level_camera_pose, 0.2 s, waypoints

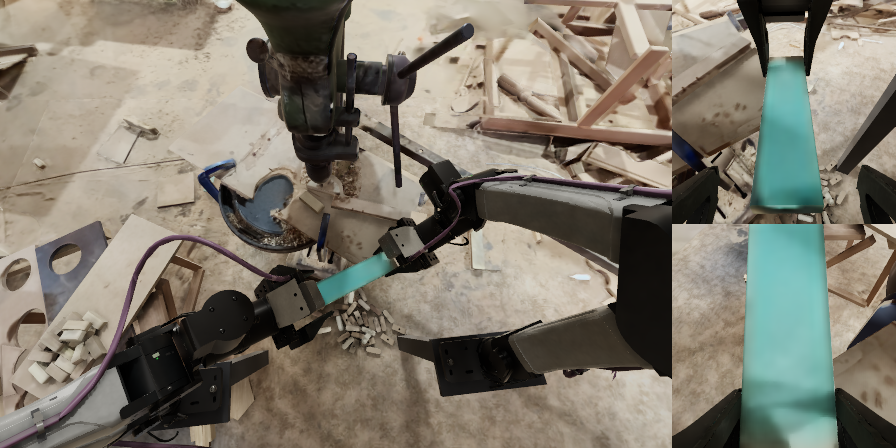R 105 551 121, -71 61 -35, -44 1 90, 43. L -30 490 51, 76 51 40, 45 2 -89, 72. Camera 614, 1 94 35, 100 -1 0
R526638280429561465456501590043 L493622263576551540545502411072

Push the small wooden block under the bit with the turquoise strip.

R526638280429561465456501590033 L494626264573556538545501411071
